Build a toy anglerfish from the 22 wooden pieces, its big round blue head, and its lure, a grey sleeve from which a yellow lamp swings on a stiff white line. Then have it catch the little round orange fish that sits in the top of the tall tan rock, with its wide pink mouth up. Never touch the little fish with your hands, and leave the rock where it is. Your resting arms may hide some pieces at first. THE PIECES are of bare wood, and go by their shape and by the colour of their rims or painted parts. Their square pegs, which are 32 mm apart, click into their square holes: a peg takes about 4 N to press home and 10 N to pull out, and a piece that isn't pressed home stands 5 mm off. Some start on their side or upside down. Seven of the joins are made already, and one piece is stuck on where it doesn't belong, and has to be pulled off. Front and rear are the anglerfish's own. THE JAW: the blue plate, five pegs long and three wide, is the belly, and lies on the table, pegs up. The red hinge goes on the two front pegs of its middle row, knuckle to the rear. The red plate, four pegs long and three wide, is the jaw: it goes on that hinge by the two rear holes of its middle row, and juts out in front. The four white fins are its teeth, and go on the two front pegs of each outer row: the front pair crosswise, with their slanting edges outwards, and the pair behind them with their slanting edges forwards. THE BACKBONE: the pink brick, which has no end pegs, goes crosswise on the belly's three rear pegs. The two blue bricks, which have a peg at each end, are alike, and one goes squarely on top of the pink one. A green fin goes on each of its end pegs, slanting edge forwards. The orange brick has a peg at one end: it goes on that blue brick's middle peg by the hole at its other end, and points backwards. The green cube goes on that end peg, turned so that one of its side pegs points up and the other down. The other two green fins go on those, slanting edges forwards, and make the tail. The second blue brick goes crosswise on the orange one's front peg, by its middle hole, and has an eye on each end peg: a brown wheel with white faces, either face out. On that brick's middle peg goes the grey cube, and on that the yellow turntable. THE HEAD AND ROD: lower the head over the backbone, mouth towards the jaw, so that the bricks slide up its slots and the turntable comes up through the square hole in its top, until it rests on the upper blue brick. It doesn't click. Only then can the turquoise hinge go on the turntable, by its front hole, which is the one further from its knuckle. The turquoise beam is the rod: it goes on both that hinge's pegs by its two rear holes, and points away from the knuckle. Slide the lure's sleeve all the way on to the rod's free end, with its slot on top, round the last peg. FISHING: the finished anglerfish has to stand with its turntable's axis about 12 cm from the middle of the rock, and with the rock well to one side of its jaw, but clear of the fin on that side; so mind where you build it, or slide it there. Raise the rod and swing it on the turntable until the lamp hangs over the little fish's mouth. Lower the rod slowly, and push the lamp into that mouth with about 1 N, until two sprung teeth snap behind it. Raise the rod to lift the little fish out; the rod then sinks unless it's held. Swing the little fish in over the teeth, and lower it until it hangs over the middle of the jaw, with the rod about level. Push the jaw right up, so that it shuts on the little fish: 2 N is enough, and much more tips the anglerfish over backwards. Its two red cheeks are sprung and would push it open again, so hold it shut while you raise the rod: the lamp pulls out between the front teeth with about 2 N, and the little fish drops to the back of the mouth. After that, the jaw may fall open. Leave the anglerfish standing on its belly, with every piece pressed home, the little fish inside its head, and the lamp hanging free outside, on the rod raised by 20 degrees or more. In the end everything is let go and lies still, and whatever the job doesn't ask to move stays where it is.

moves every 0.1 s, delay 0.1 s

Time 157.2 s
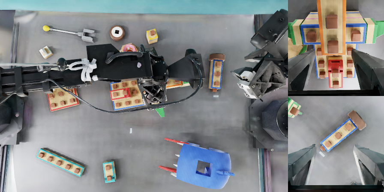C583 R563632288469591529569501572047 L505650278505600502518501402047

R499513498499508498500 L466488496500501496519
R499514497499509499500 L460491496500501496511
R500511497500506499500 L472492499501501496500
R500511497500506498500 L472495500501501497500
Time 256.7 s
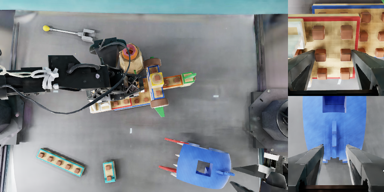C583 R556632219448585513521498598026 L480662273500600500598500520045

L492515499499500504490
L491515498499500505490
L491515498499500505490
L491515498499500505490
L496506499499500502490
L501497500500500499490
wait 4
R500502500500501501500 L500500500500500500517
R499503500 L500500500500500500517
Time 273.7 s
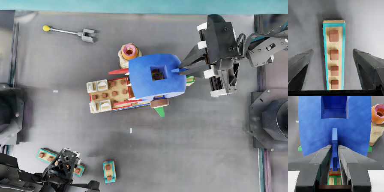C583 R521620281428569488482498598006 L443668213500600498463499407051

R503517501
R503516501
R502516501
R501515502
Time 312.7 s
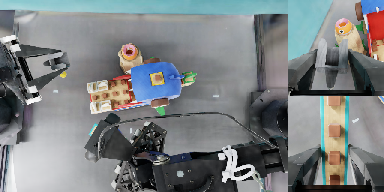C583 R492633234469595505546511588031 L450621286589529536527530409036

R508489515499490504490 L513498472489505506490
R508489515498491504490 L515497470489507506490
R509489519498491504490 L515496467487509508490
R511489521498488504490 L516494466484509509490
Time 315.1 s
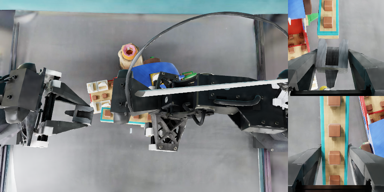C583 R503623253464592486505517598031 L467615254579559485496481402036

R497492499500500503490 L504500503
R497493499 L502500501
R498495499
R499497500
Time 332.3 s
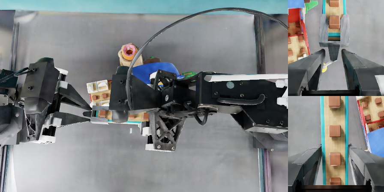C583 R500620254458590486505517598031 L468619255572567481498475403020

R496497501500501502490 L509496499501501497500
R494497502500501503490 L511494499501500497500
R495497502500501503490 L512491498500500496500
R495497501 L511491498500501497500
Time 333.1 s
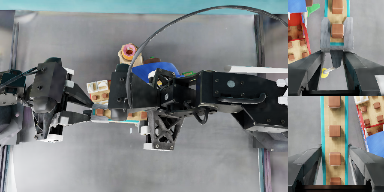C583 R498618254456589487505517598031 L471620256572566482498476403020

R499500500 L503492497
R502502499500499499490 L500493498500500499500
R504504498500499498490 L499494498
R504504498 L497495498
R505505499500499497490 L495496497500501499500
R505505499500499497490 L496497497
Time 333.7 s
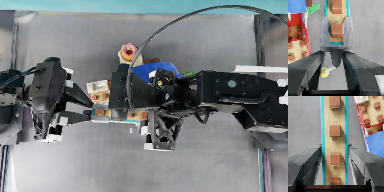C583 R499618254456589486505518598031 L471619256573566482498476403020

R504504499 L497499498
R503504499 L498501498
R502504499 L498500498
R502503499 L498501498
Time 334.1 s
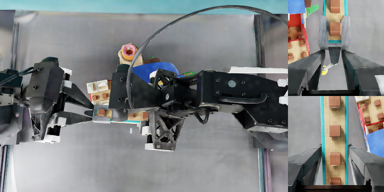C583 R499619254457589486505518598031 L470619255573566482498475403020

R502503499 L498501498
R502503499 L498500498
R501503499 L498500499
R501503499
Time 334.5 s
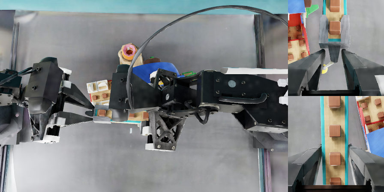C583 R499619254458589486505518598031 L470618255573566482498475403020

R501502499
R501502499
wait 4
L490500500
L479500501
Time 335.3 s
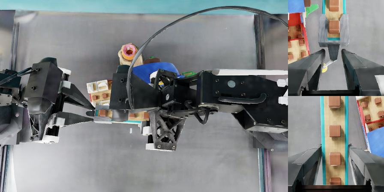C583 R500619254458590486505518598031 L470618255573566482497476403020

L474497509498501497500
L474495517495501494500
L493494528491500491500
L511493533488500489500
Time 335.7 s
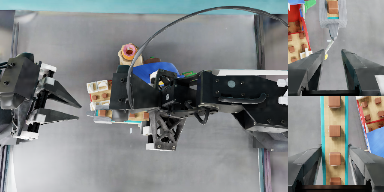C583 R500619254458590486505518598031 L461617257576561477492475404020

L516495526488499492500
R502496506502498500490 L521495527488499491500
R503491512503497500490 L525494529488502488500
R503490514503497500490 L522494528489501489500
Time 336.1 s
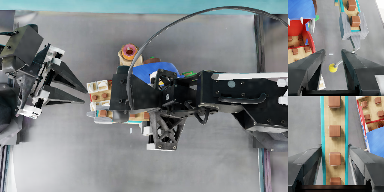C583 R500619254459590486503516599031 L466616266582549469486465407020

R505485523505497500490 L523493531488500489500
R506482531507496501490 L526493531488501487500
R506483529506497501490 L522494528490501489500
R507482533506496501490 L521494529490501488500
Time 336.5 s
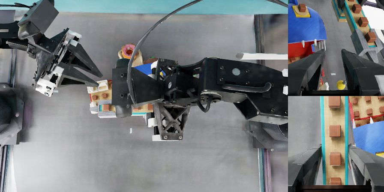C583 R502617260462592489496510599031 L474616276587534463479456412020

R510482537508495501490 L523495530489502487500
R510483536507496501490 L521495529490502488500
R508487531506497501490 L519498528491501488500
R505491524506496501490 L517499524492501489500
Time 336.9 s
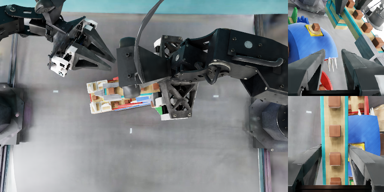C583 R505614270463593493490503599031 L480616284589520458472451417020

R504493520505497501490 L515499522492501490500
R504493517504498501490 L512498519494501491500
R502493513503499502490 L507496514496501493500
R501497509 L505496512497500494500
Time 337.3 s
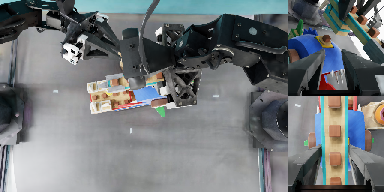C583 R507614276464593496484498599031 L486618291589506456465447423020

R500499506 L505496511497500494500
R501503505 L505497512497500494500
R502504505501501501490 L504497511498500495500
R502504505 L504497511498500495500
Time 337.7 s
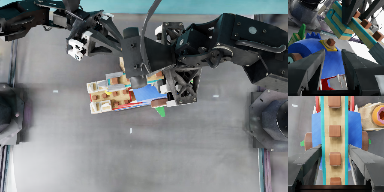C583 R506615277463593497483496598031 L488620293589501455463445425020

R502503505501500501490 L504496510498500494500
R502503505 L503495510498500494500
R502501505 L501494508499500496500
R501498505 L500493507499499497500
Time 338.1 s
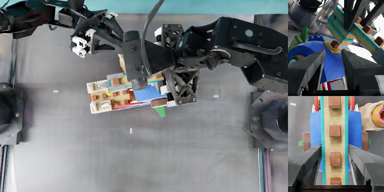C583 R507617278463593498482495598031 L489621295589497454460445427020

R501497504 L499492505
R501497504 L499492505
R501497504 L499492504
R501498502 L499492504
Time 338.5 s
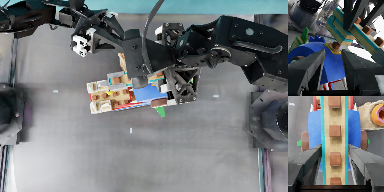C583 R507617278463593498482495598031 L490621296589497454460445427020

L499493504
L499495502
L499497501
L500498500
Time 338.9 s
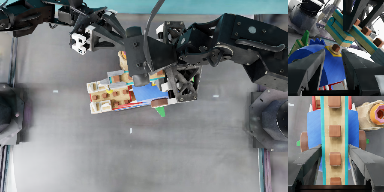C583 R507616279462592498483495598031 L489620297589495455460445427020

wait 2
R500503500
R500504500
R500505500
R500505500
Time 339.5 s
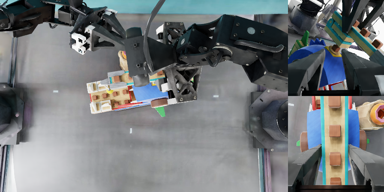C583 R507617279462593498483495598031 L489620297589495455460445427020

R500504500
hold
hold
hold
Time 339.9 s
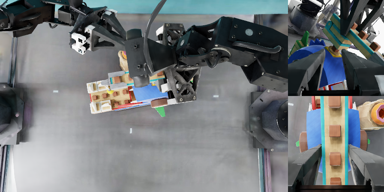C583 R507618279462593498483495598031 L489620297589495455460445427020

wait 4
R500502499
R500502500
R500502500
R500502500
R500502500
R500502500
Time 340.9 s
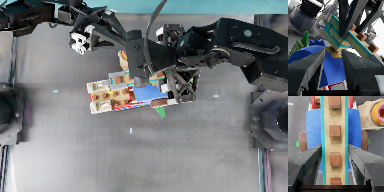C583 R507619279462593498483495598031 L489619297589495455460445427020

R500502500
R500502500
hold
hold
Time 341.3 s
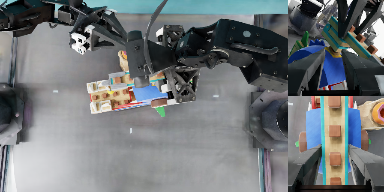C583 R507620279462593498483495598031 L489619297589495455460445427020

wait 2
R501504500500500498490
R502509500
R504515499499500496490
R505519498499499494490
R505518499499499494490
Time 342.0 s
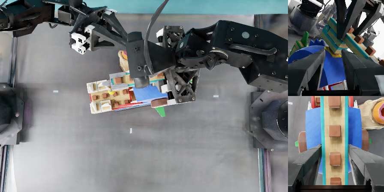C583 R507621279463593498483495598031 L489619297589495455460445427020

R505517499499499494490
R505518499499500494490
R505517498499500494490
R505517498499500494490
R502507500500500498490
R497497501501500501490
R497498501
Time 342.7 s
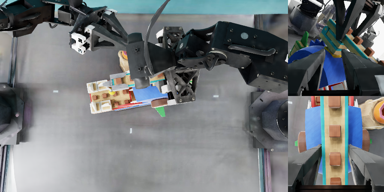C583 R507622279463593498483495598031 L489619297589495455460445427020

hold
hold
hold
hold
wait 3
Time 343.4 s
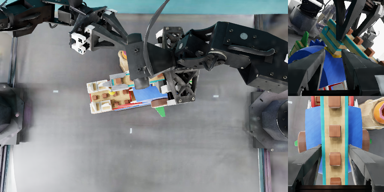C583 R507622279463593498482495598031 L489619297589495455460445427020

hold
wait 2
R500500500500500501517
R500501500500500501517
R500500500500500501515
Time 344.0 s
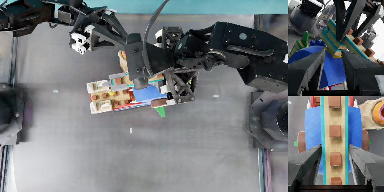C583 R507622279463593499482495598032 L489619297589495455460445427020

hold
R502501499
R502501498
R502501499
R503496499 L492504497501497507481
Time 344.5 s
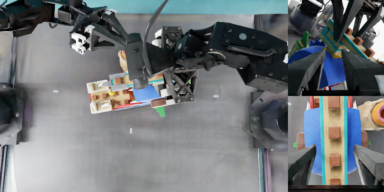C583 R507622279462593499483494598047 L489619297589495455460445427020

R504491500 L484507494501494514481
R506488500 L478511491501491519492
R506485501 L475514491502489520500
R505481501 L473516490502488519500
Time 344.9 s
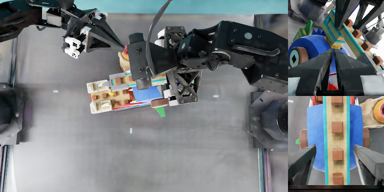C583 R508620278463593498482495598047 L484620295592509462474442423000

R506479502 L472518489503487519500
R505477502500501498500 L472519487504487519500
R505475501500501495500 L471519486505486518500
R497477501500501492500 L468519484506485516500
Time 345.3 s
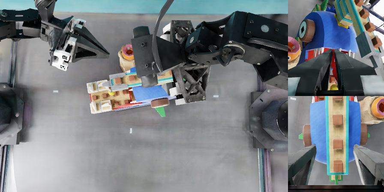C583 R511613278464593498482495598047 L475623291593531478500442419000

R489482500501500490500 L466519482507485515500
R483490498501500490500 L464518480509486511500
R481494494500499491500 L464516479510486508500
R483497495500499493500 L470515483508489506500
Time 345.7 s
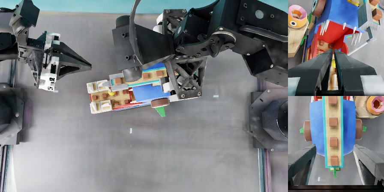C583 R508607279474597499483496598047 L463626284590544498522451416000

R484499496500500494500 L472516481508492503500
R484500496500500494500 L471517479509493500500
R484500495501500493500 L469518477509493499500
R484499495501499494500 L476528478508495501500
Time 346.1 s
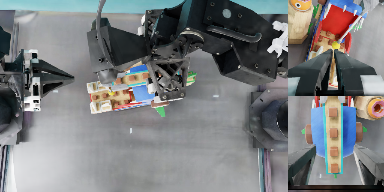C583 R503606278481598499483498598047 L453627276590542512531459414000

R485499495500499494500 L483539480509498504500
R486500496500500495500 L487542483509499505500
R488500496500500495500 L495545490509498508500
R488499496501500495500 L503549496512497511500
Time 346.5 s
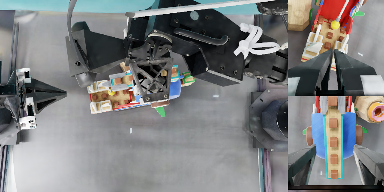C583 R498606278488599499482499598047 L447636268589541518534465412000

R489500495501499495500 L507551499513497513500
R490502495501499495500 L508551499515498512500
R492504495500500495500 L508551499515500510500
R492505496500500495500 L508549499515501509500
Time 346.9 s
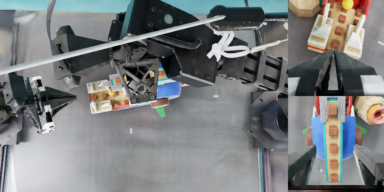C583 R495606277494600500481499598047 L450650268583548528541480411000

R495507497501500496500 L505545498513502507500
R497508497501500497500 L504538497510502505500
R499507496501500497500 L504531497507503503500
R499507496 L503527498505503502500
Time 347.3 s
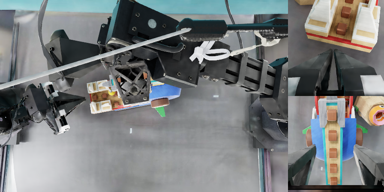C583 R493608277498600500482500598047 L452664268580550534543494410000

R499506496 L500520499504502502500
R499505496 L498517500503501502500
R500506496 L497516499502501502500
R500506496 L497516499
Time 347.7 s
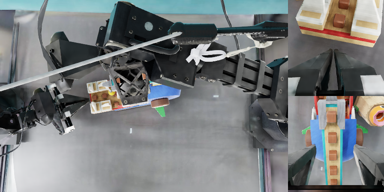C583 R493610277499600500482500598047 L453669268580549535542497409000

R500504496 L497515499
R500501496 L496514499
R501501496 L496514500
R501500496 L496513500
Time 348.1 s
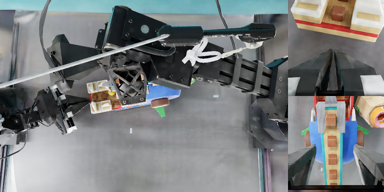C583 R493612277500600500482500598047 L454672267580549535542498409000

R502498496 L495510500
R502496496 L495507500
R502495496 L495506500
R502493496 L495506501
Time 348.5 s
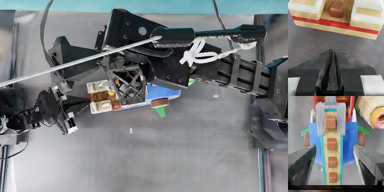C583 R493614277501600500482500598047 L454674267580549535542498409000

R502493496 L495506500
R502495496 L495504501
R501496498 L496503501
L496502501
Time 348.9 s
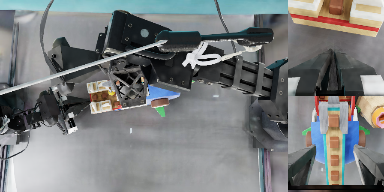C583 R493612276500600500482500598047 L454674267580549535541498409000

L497501501
L497501501
hold
hold
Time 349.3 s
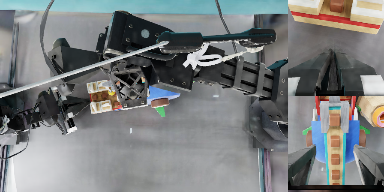C583 R493612276500600500481500598047 L453675267580550535541499409000

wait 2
R500501500500499501505
R501503500500499501505
R501506500
R501508500
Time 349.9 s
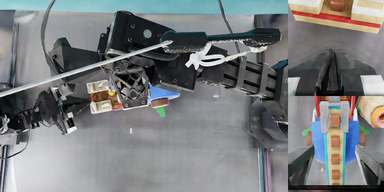C583 R493612276499600501482499598051 L453675267579550535541499409000

R500508500
R500508500
R500509500
R500509500
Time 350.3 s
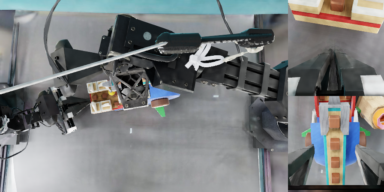C583 R493614276499600501482499598051 L453675267579550535541499409000

R500512500
R500513500
R500510500
R500509500
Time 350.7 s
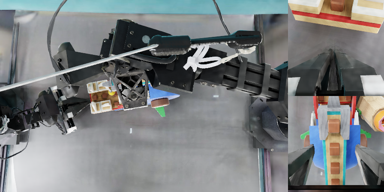C583 R493617276499600501482499598051 L453675267579550535541499409000

R501510499
R501510500
R500510500
R500510500
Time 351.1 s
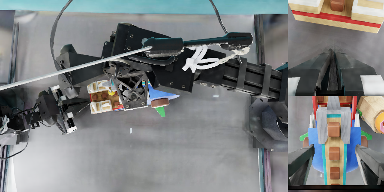C583 R493620276499600501482499598051 L453675267579550535541499409000

R501510499
R501508499
R501504499
R501503500
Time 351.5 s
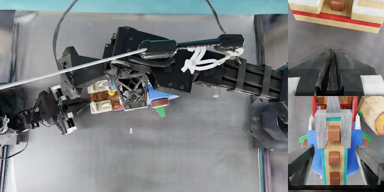C583 R493622276499600501482499598051 L453675267579550535541499409000

R501503500
R501503500
R501503500
R501502500
hold
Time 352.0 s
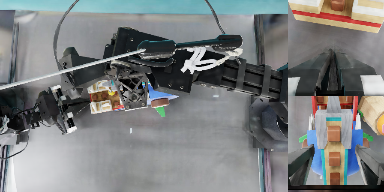C583 R493622276499600501482499598051 L453675267579550535541499409000

hold
hold
hold
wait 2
R500500500500500500460
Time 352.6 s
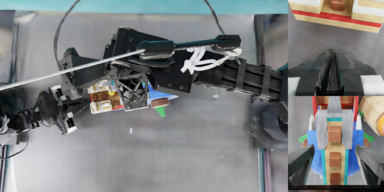C583 R493623276499600500481499598051 L453675267579550535541499409000

R500499500500500500460
R500500500500500500462
R500500500500500500470
R500500500500500500470
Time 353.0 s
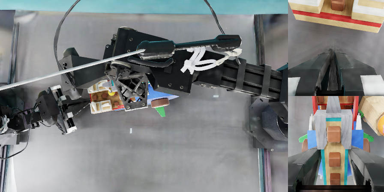C583 R493623276499600500481500598030 L453675267579550535541499409000

R500500500500500500470
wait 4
R500498500500500502490
R500497500499500503490
R500494500499500506490
R501491501498500509490
